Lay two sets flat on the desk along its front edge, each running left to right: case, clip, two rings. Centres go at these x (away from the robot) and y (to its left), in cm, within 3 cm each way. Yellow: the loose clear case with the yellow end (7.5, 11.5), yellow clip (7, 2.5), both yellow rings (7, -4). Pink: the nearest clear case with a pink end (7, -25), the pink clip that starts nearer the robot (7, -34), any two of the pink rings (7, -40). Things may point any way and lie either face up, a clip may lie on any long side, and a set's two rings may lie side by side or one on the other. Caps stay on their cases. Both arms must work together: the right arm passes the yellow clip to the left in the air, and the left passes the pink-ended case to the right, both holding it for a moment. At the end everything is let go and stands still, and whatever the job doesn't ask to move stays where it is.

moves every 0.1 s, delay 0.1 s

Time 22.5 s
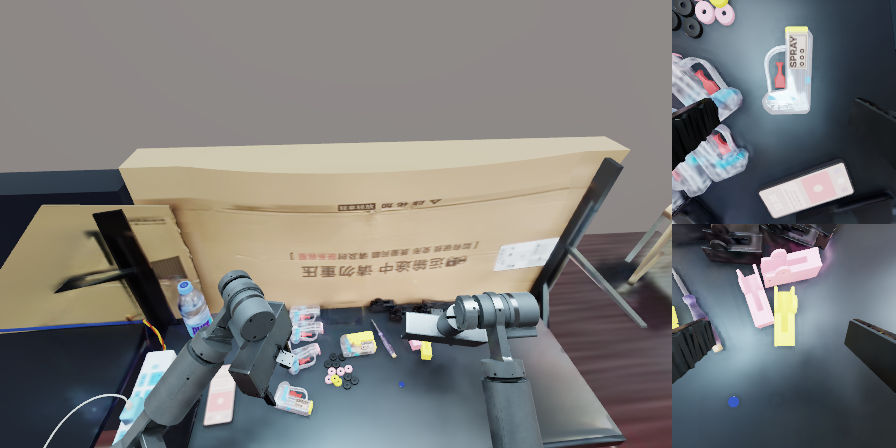C538 R561681369507591542599500485084e574657273 L469682343517598495473500404087e418654295 E500537

R500500500500500500460 L500500500500500500491
R500500500500500500471
R500500500500500500489
hold
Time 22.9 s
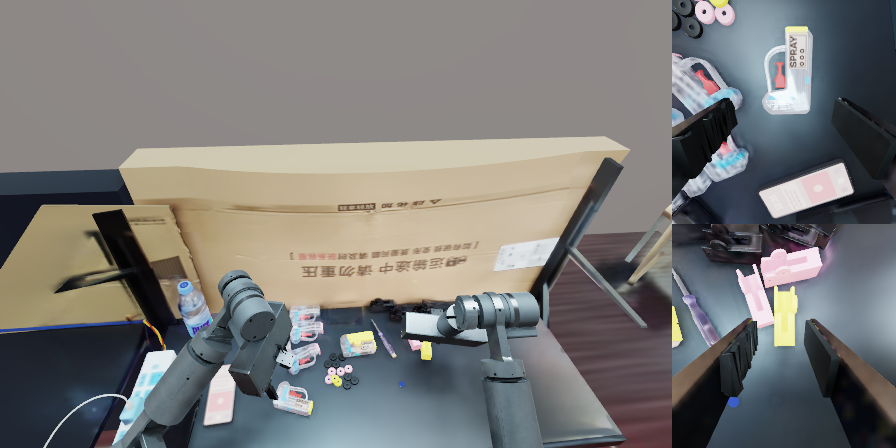C538 R561681369507591542599500485033e574657273 L469682343517598495473500404071e418654295 E500537

hold
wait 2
R500506500 L500506499
R501512500 L500512499
R501514499e516509501 L500514499
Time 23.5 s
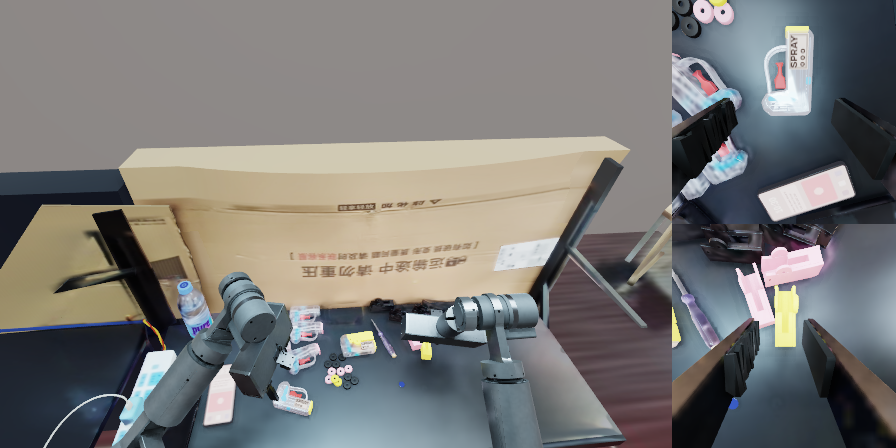C538 R561683369506591542599500485031e575658273 L469683343517598495473500404070e417655295 E500537

R501513499e519509503 L499513500e484505505
R503511500 L499512500e482505507
R501510500 L498511501
R501509499 L499509499500499500500
